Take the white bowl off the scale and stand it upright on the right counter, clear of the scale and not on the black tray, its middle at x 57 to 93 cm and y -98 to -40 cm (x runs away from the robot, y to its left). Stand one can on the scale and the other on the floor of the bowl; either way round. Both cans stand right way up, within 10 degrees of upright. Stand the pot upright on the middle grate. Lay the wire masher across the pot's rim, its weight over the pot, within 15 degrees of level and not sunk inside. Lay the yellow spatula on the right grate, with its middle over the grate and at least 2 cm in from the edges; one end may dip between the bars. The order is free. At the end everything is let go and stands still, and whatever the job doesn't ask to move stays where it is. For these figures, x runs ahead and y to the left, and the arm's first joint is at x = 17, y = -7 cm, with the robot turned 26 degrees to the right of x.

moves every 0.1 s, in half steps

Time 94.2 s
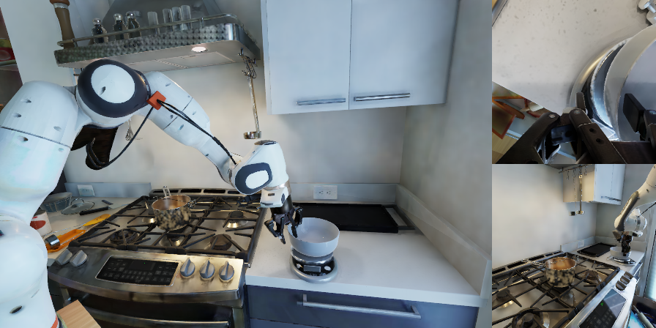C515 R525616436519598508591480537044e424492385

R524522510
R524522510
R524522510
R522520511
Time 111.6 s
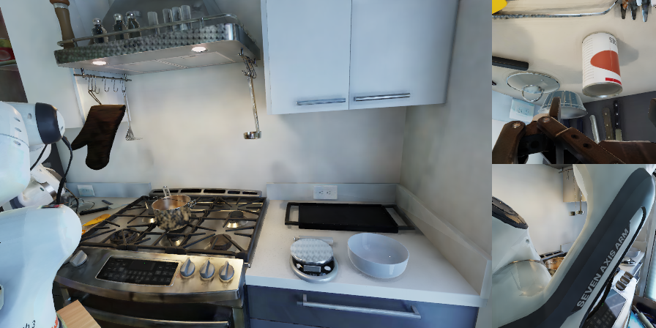C515 R257598504451569554427501432088e353503400

R423562556501492503500
R431556553501494503500
R440550549501494503500
R458538540
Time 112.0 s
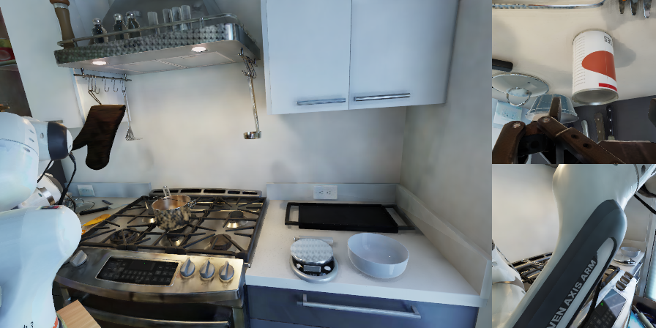C515 R249603508449569551429501429088e351513405

R464534536
R471530532
R472530529
R474530525499498502500
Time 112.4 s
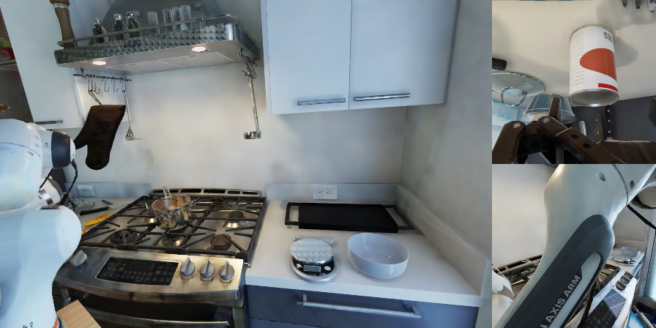C515 R244606510448569551430501428088e350518408

R477530524
R478530522
R481530524
R482530522
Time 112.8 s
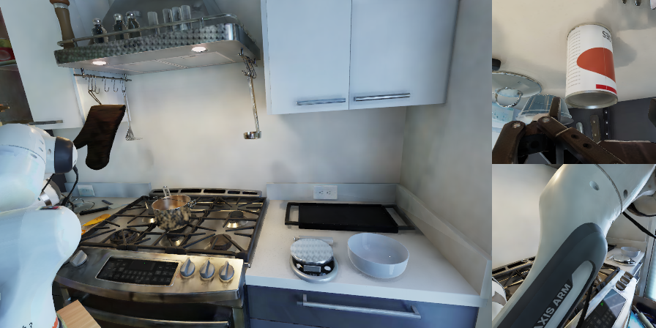C515 R242607512448569550431501427088e349522409

R486526520
R489522517
R493520514
R496520513
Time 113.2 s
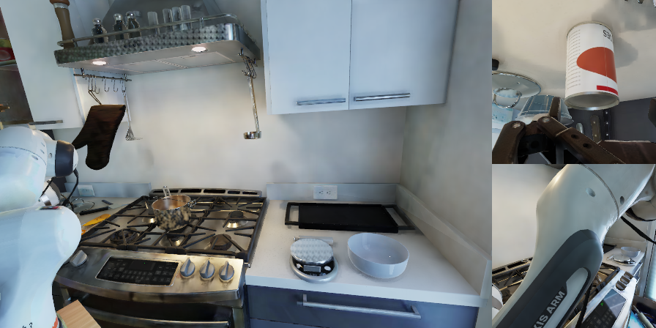C515 R241608513448569550431501427088e349524410

R496518512
R496512507
R498506504
hold
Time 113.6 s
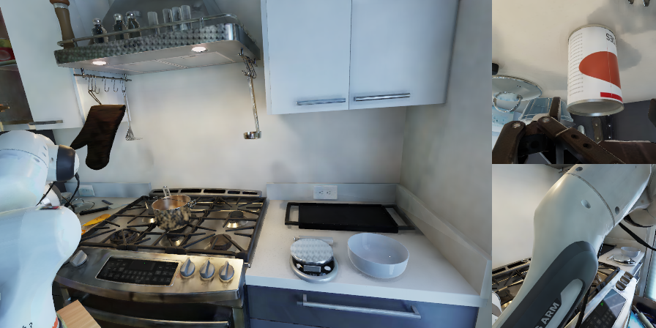C515 R240611514448569550431500428088e348527410

hold
R501496498
hold
hold
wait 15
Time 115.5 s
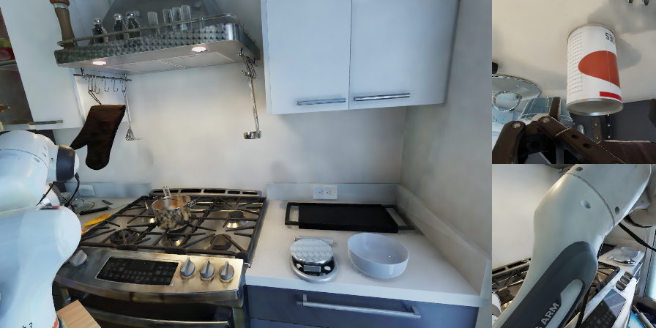C515 R240611514448569550431500428088e348527410

hold
hold
hold
hold
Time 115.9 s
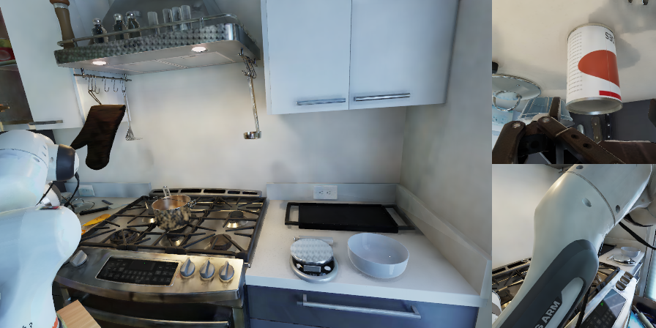C515 R240610514448569550431500428088e348527410

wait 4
R481508520506502505500
R465516534511504510500
R461516534511502510500
R450528538510502512500
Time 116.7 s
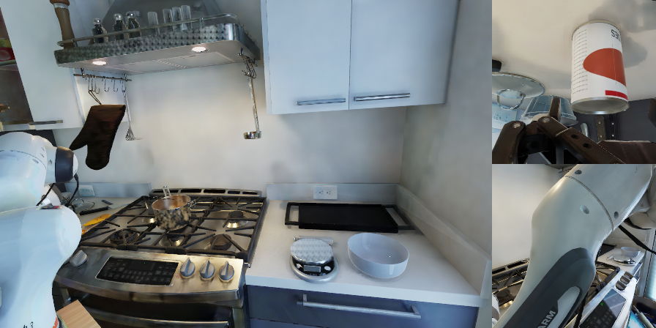C515 R239611516448567552430501429088e347530410

R447534539508500511500
R453534541506502510500
R458536540505500507500
R464534538506500505500
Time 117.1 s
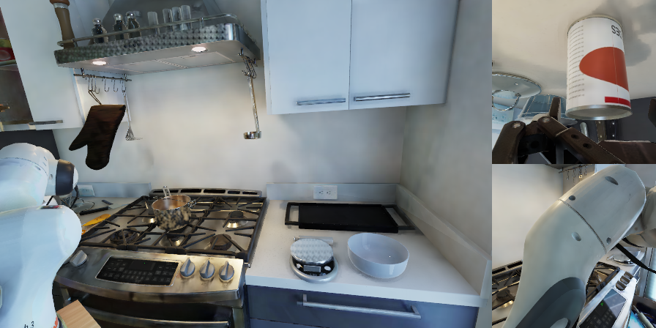C515 R235615519446565553430500429088e344539411

R470528534504500504500
R473524531504500504500
R477524529
R481520524
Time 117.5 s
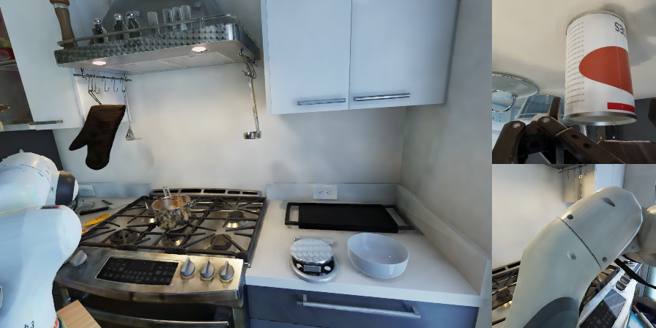C515 R232617521446564554430500429088e343546411

R485520522
R488520521
R488520521
R490520520
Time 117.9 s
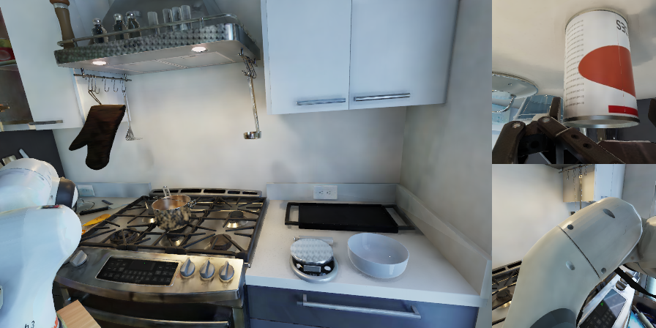C515 R231618522446564554430501429088e341551410

R491520518
R497518516
R497516514
R500514513
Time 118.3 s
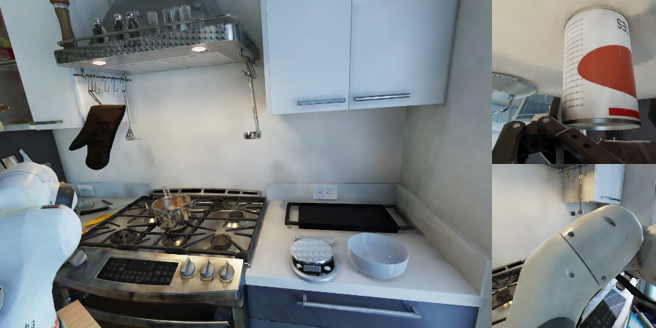C515 R230618523445564554430501429088e341554409

R500514513
R501514512
R501510512
R502500514
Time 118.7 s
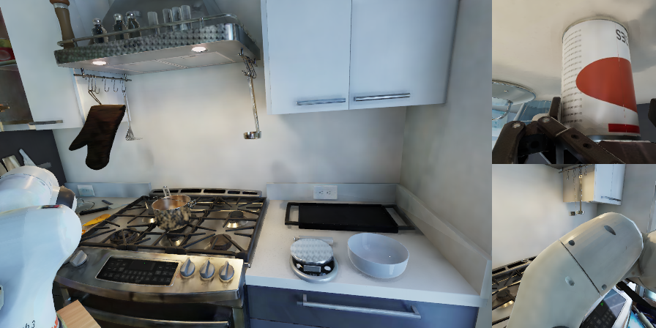C515 R230622522445564553430500428088e340556409

R502490514
R500484513
R500484509
R501490503
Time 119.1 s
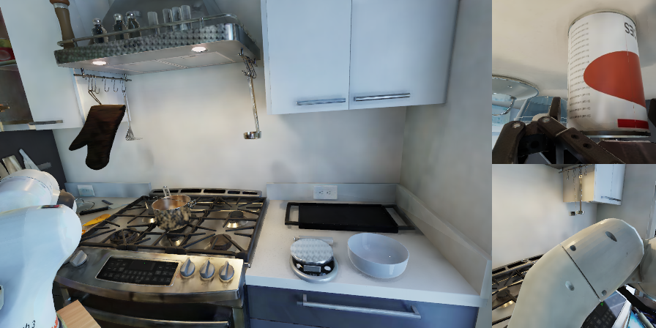C515 R230620525445563555430500429088e340559408

hold
hold
R500502496
R502502496
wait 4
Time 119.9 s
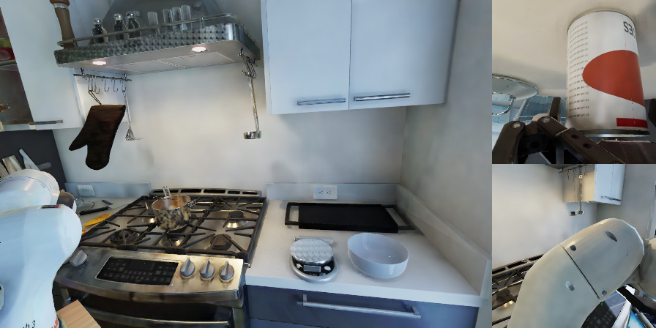C515 R229621524445563555430500429088e340559408

hold
hold
R502496501
R502496501
R502496501
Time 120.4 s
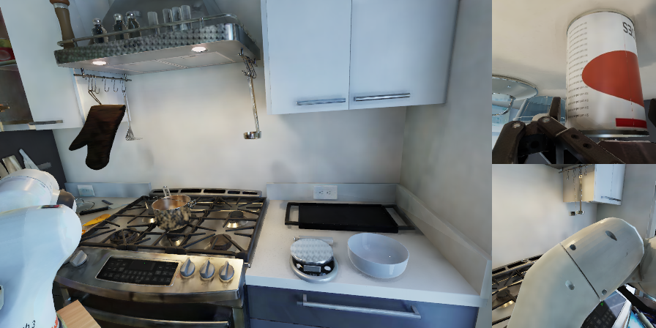C515 R230620524445563555430500429088e340559408

hold
hold
hold
hold
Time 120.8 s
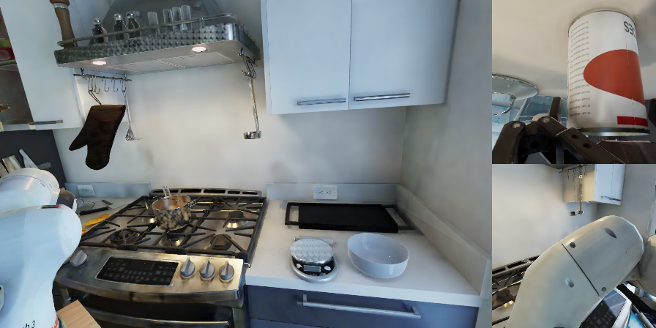C515 R230620524445563555430500429088e340558408

hold
hold
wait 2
R499498502500500500460
R499498502500500500460
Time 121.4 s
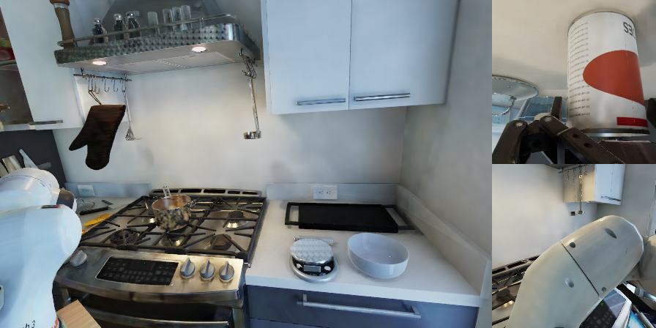C515 R230620524445563555430500429080e340558408

R499498502500500500460
R500498500500500500460
R500498500500500500460
R500498500500500500460
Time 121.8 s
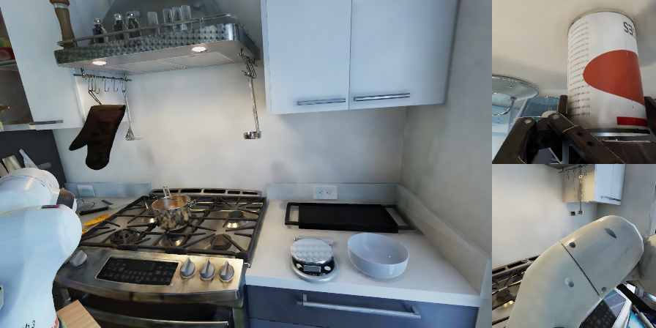C515 R230620524445563555430500429075e340557409

R502458501
R504416500
R530386499500504500490
R557366497502508501490
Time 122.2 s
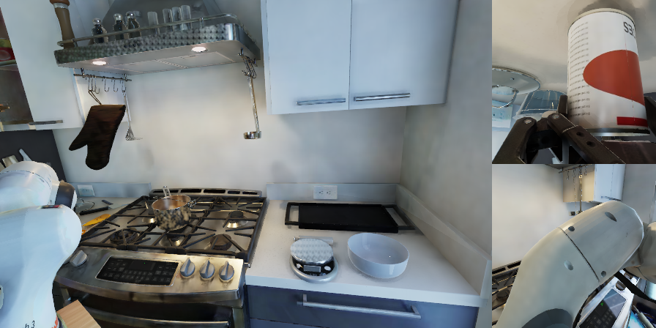C515 R230615524445563555429499430075e341553409

R584384492503510499490
R602414483501510498490
R605444474498508499490
R600458465498508499490
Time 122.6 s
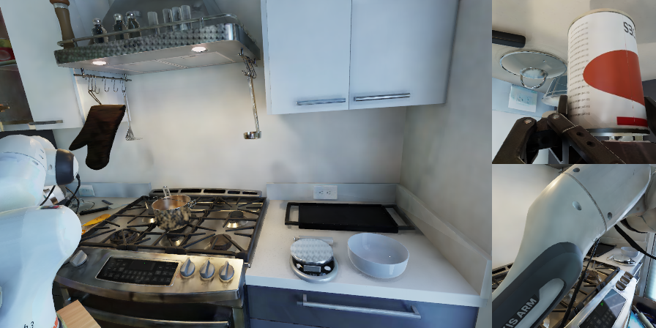C515 R243602527449563559424501435075e346531411

R593458461498506499490
R580454459499506502490
R576446459499506502490
R574442458501506503490
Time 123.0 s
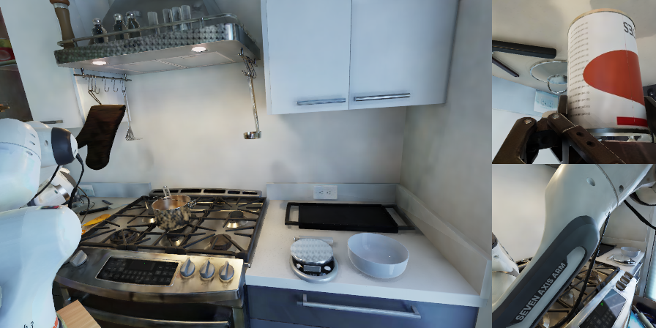C515 R261599526454564562420500440075e352517408

R567442459502504501490
R564442460502504501490
R562442459502504501490
R557442461504504502490
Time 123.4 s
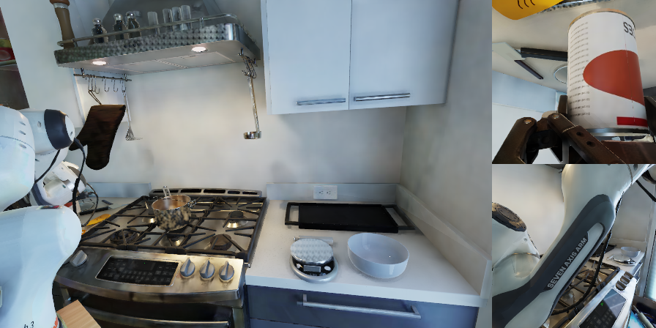C515 R276595524458565564416500445075e355506403

R556442463504504502490
R556442463504504502490
R551442465503502504490
R553442466503502504490
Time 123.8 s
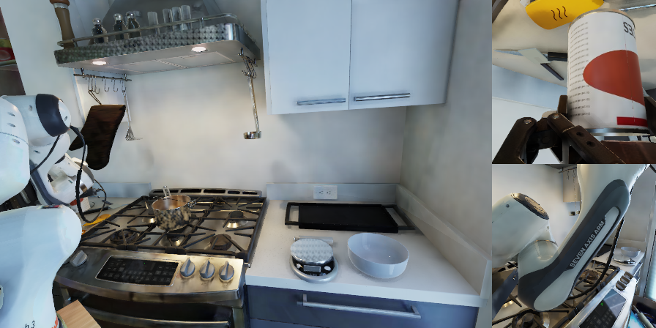C515 R290591522463565566413500451075e359498399

R554440468504502504490
R550442471505502503490
R552442472505504503490
R551440474505504503490
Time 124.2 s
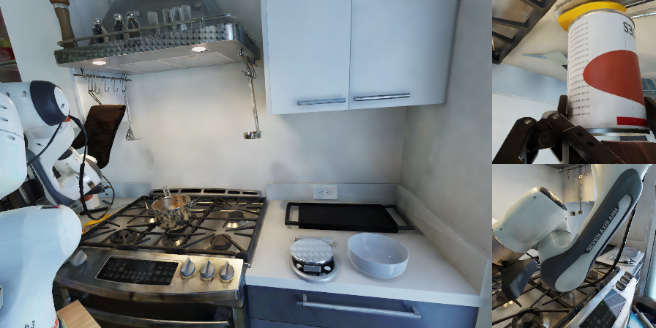C515 R304587520467565568410500456075e363492394

R545440473505502503490
R544440475505502503490
R547438477505502503490
R546440480505502503490
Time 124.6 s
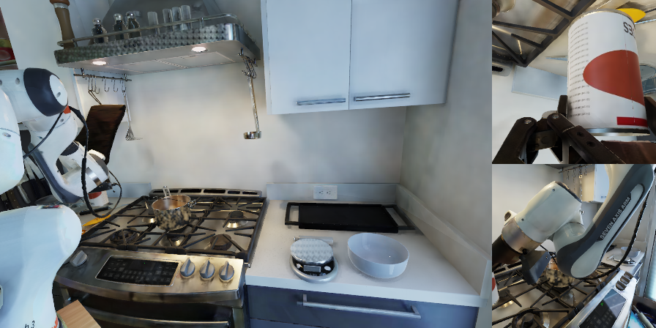C515 R315584518470565570408500461075e366487390

R549438482505502503490
R550438485506500501490
R547438485508500502490
R549436486508500502490
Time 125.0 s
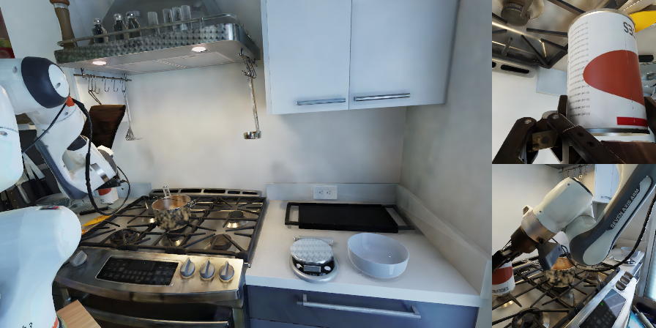C515 R331579516475566571405499467075e373482385

R547436485508500502490
R544436488506500501490
R546436489506500501490
R546434492507500499490
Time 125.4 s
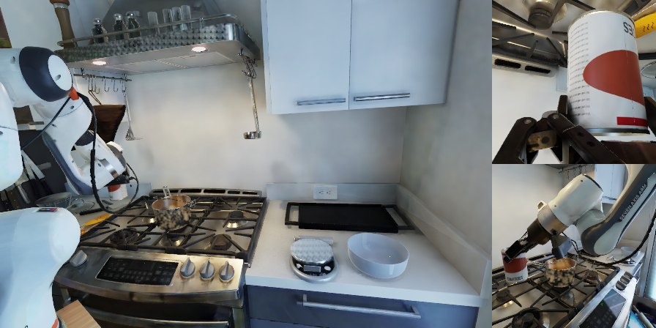C515 R344575514478565573404499472075e379479381

R544438493507500499490
R521444497507498499490
R512448499507498499490
R504450502505498498490
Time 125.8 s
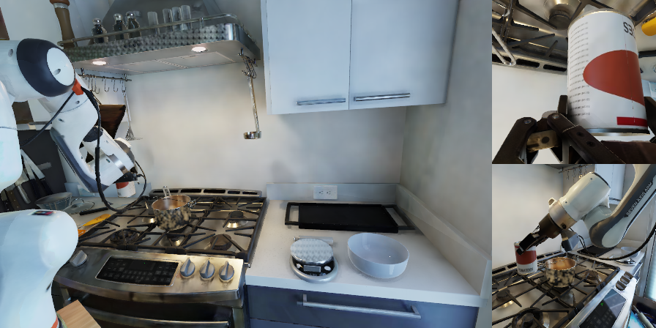C515 R354572512481565574403498476075e383476378

R498452504506496496490
R497452505506496496490
R496454507506496496490
R493456510506496496490
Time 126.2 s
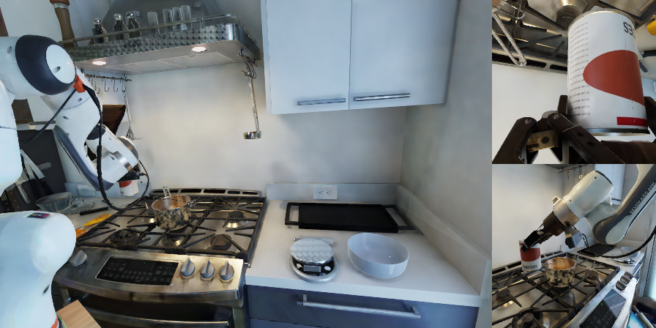C515 R358570511482565574403498477075e386476376

R490456511506496496490
R489456513506496496490
R489456513506496496490
R488456514508496497490
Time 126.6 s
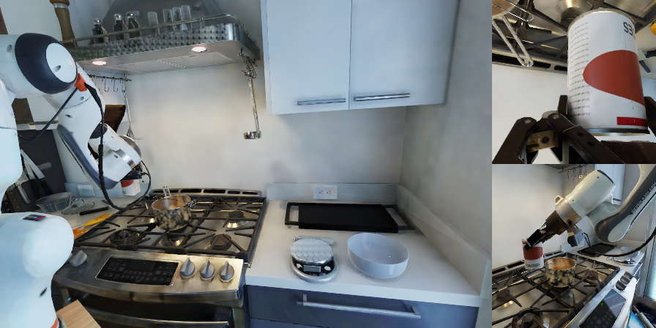C515 R361570510482565574402498478075e387475375

R483456516508496497490
R477458515508494497490
R472460515506494496490
R472460515506494496490
